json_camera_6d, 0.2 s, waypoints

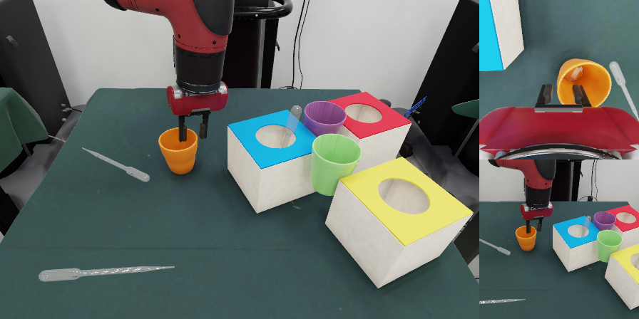R -87 -51 626, -13 78 62, -90 18 -41, 28. Camera 458, 2 -75 -66
{"arm": {"position": [-0.087, -0.051, 0.626], "rotation": [0.426, 0.605, -0.672, -0.896, 0.178, -0.407], "gripper": 0.028}}

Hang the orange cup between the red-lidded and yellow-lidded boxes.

{"arm": {"position": [-0.088, -0.045, 0.632], "rotation": [0.426, 0.606, -0.672, -0.896, 0.179, -0.407], "gripper": 0.000}}
